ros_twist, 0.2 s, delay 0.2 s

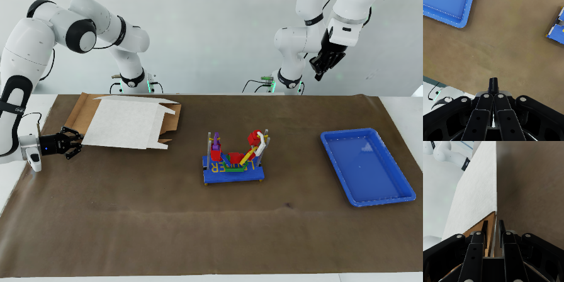R 444 -514 46, -44 82 -37, 59 -5 -81, 18. L 394 337 331, 0 -1 -100, 43 -90 0, 0. Camera 1041 -46 876, -58 3 -82, 2 100 2

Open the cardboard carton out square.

right_twist: {linear: {x: -0.002, y: 0.005, z: -0.004}, angular: {x: 0.00, y: 0.00, z: 0.00}}
right_gripper: {position: 0.018}
left_twist: {linear: {x: 0.003, y: 0.001, z: -0.001}, angular: {x: 0.00, y: 0.00, z: 0.00}}
left_gripper: {position: 0.000}
